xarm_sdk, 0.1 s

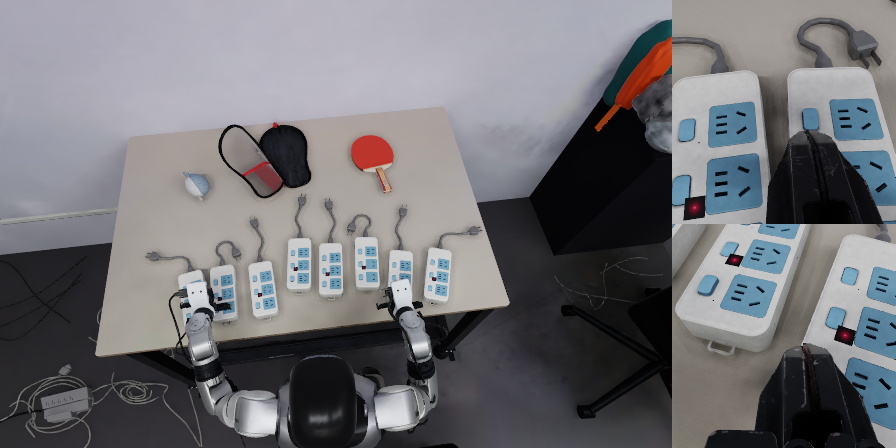R 323 -187 63, 82 17 -55, 21 -98 0, 0. L 343 325 72, 84 11 -52, 13 -99 0, 0. Camera -81 -21 1164, 49 -1 -87, -4 -100 -1
right.set_servo_cartesian([322.9, -187.1, 62.8, 179.6, -56.7, 12.3])
right.set_gripper_position(0)
left.set_servo_cartesian([342.5, 324.9, 72.3, 179.5, -58.4, 7.9])
left.set_gripper_position(0)

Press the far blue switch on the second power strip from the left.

right.set_servo_cartesian([308.8, -156.8, 78.6, 179.9, -59.0, 17.0])
left.set_servo_cartesian([342.5, 324.9, 72.3, 179.5, -58.3, 8.0])
